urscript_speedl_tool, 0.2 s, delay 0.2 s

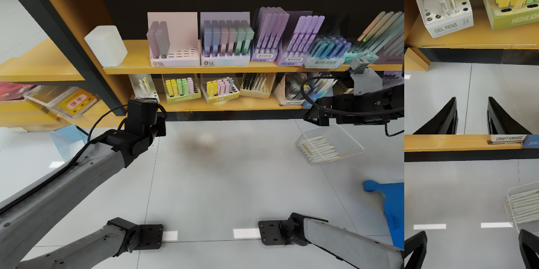R 348 272 239, 0 86 50, 100 -1 2, 98. L -192 407 323, -17 61 78, 98 10 14, 33. Camera 468, 0 84 55, 100 0 0

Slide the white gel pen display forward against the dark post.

speedl(in_tool([0.000, 0.000, 0.000, 0.00, 0.00, 0.00]), a=5) # right
rq_move(0) # right
speedl(in_tool([-0.024, 0.041, 0.178, 0.05, 0.66, -0.10]), a=5) # left
rq_move(213) # left
